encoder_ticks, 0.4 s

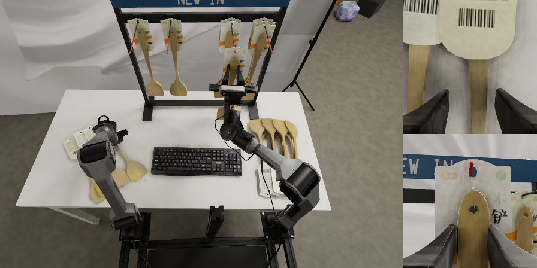R joints 33 99 -78 51 -59 -55, 438 -90 479, 91 -6 41, -6 -100 1, 27. L joints 17 115 -69 18 38 -37, 377 467 32, 14 25 -96, 67 -74 -9, 45. Camera -146 24 1016, 51 0 -86, 0 -100 0
2423,3170,1157,2625,1374,1427,27,2236,3358,1257,2254,2479,1627,45

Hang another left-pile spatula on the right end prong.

2417,3184,1144,2630,1383,1426,0,2233,3365,1272,2260,2457,1621,45
